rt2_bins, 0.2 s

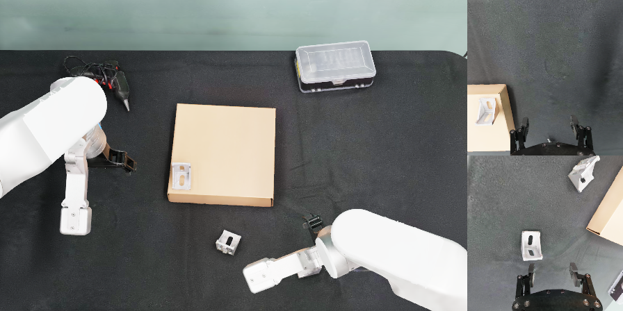R 413 -154 83, 31 6 -95, 87 39 31, 57. L 541 218 119, 11 -1 -99, 4 100 -1, 69. Camera 99 -6 1088, 43 0 -90, -1 -100 0

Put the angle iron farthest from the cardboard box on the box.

0 123 129 126 120 139 119 49 128 129 127 128 128 128 0
